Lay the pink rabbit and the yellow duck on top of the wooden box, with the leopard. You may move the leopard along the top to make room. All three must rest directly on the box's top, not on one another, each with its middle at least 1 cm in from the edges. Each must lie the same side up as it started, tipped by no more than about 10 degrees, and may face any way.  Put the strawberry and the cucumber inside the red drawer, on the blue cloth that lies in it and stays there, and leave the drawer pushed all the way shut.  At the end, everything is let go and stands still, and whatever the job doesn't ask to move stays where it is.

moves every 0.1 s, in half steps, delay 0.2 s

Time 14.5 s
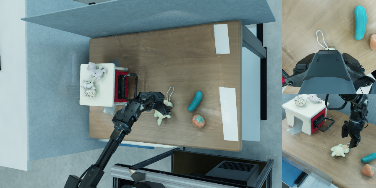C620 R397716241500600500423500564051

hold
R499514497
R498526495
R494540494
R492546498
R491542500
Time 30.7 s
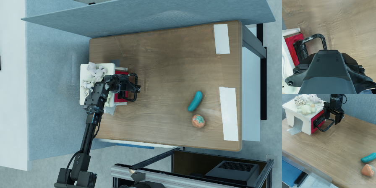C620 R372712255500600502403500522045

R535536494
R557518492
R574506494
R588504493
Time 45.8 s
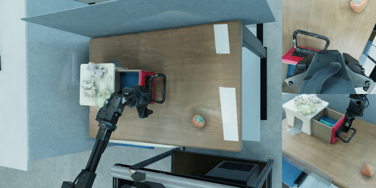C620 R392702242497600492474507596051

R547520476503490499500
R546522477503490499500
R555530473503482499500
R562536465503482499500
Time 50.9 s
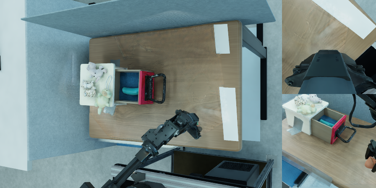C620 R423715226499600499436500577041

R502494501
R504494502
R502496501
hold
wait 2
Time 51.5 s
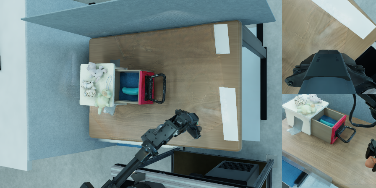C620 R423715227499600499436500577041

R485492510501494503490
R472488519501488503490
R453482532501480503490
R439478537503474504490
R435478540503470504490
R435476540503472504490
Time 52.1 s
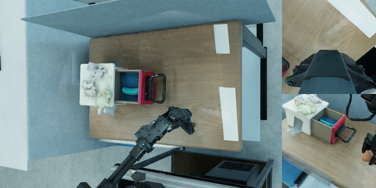C620 R417712230498600499431499572041

R435476540502472505490
R433476539502470505490
R459486526503482504490
R457490525503482504490
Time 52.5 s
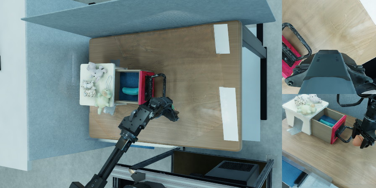C620 R405707238495600499418497558041

R444486531503478504490
R436482538503474504490
R431484540502472505490
R433486539502472505490
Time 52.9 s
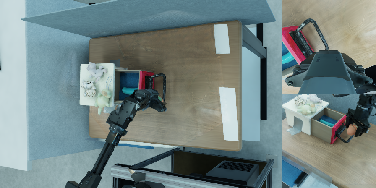C620 R396703244493600500412494547041

R433490539502472505490
R432494541502470505490
R432496541503468506490
R444502531502474505490
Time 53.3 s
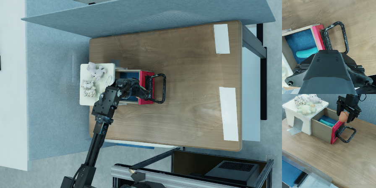C620 R384699252490600501405490529041

R451514528503476504490
R454522527503474504490
R458540523501484503490
R465558515499494502490
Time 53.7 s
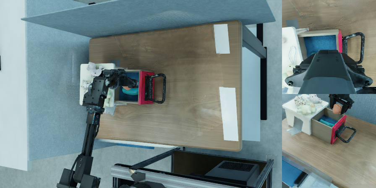C620 R374699258487599501401487511041

R475560509
R483558502
R490544497
R493530496
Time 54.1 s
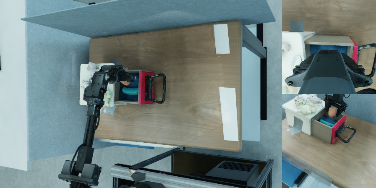C620 R368708262487599502401487505041

R496518498499500502514
R496512498499500502508
R498508499
R498508499
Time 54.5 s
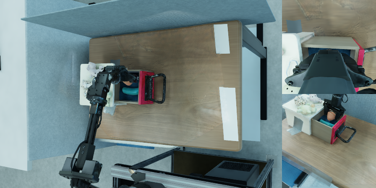C620 R367712262487599501401487505046

R498508499
R498508499
R503494499
R509478500
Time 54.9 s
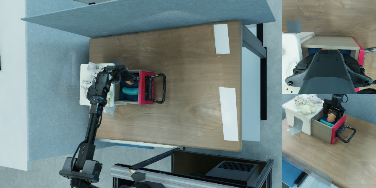C620 R367712262486599501401486505048

R512460502
R512446502
R513440505
R514442503
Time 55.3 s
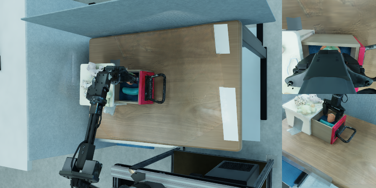C620 R367710261486599498401486505048

R511464501
R508482502
R506492501
R506494501
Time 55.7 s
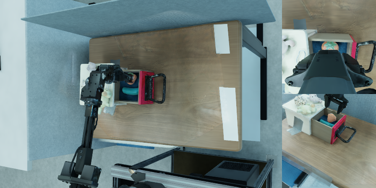C620 R368702261486599499401486505048

R505494503
R504496502
hold
hold
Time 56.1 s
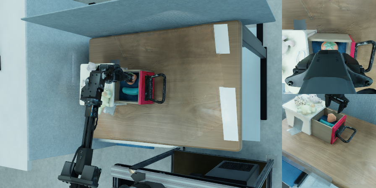C620 R369701261486599500401486505048

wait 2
R516504495
R534508491499500497500
R559508487500502496500
R573510483499502493500
R572508484499502493500
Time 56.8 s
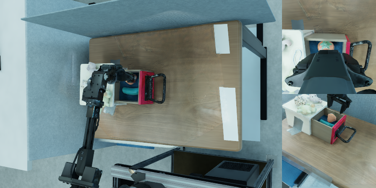C620 R372701261486599500401486504048

R574508485501502494500
R575510484501502494500
R575512484499502493500
R572522484499502493500
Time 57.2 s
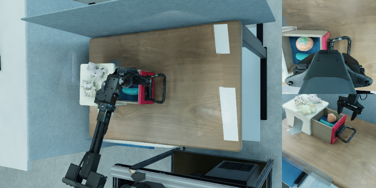C620 R386702258490599500401490504048

R570532483499502493500
R570538481499502493500
R559552484498502495500
R551566485497502494500
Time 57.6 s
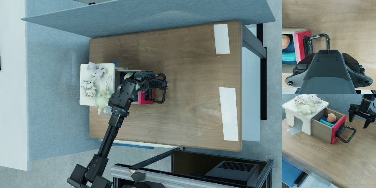C620 R400704255495600502400495505048

R539562487497500494500
R507562490
R480566496
R449542498
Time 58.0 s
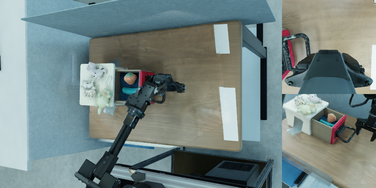C620 R409714253499600502400499506048

R427516501
R426504506
R418504504
R411504504
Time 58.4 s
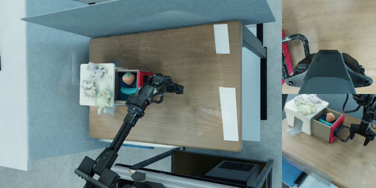C620 R403721253500600500400500508048

R422502506500494500500
R425504505500494500500
R423504504
R430504503500494500500
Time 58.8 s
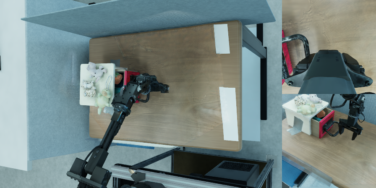C620 R391721253500600499400500508048

R436504502500494500500
R452504501
R463504501
R476504498
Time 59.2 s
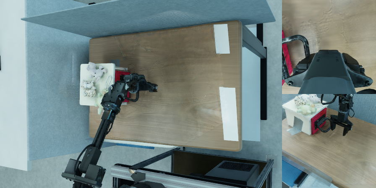C620 R381721254500600499400500508048

R480504498
R498504499
R517502498
R538474498
R554446497
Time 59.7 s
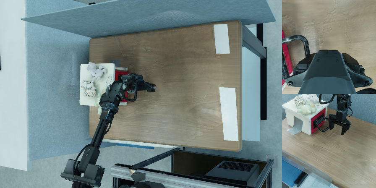C620 R380721254500600499400500507048

R553430499
R538428502
R515458501
R504488502
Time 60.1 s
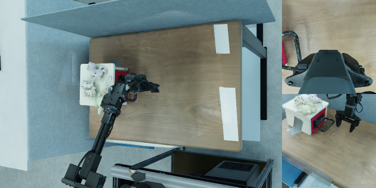C620 R388711253500600498400500506048

hold
hold
hold
R498504499
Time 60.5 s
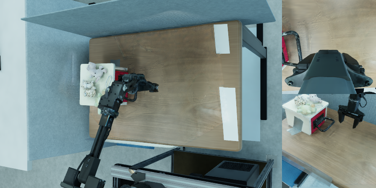C620 R389707254500600500400500506048

hold
hold
hold
hold
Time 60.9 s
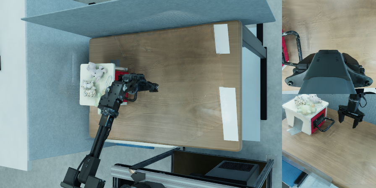C620 R389707254500600500400500506048

hold
hold
hold
hold
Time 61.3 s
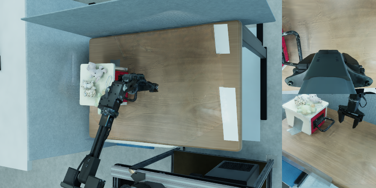C620 R389707254500600500400500506048

hold
hold
hold
hold
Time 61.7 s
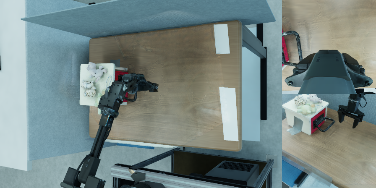C620 R389707254500600500400500506048

done
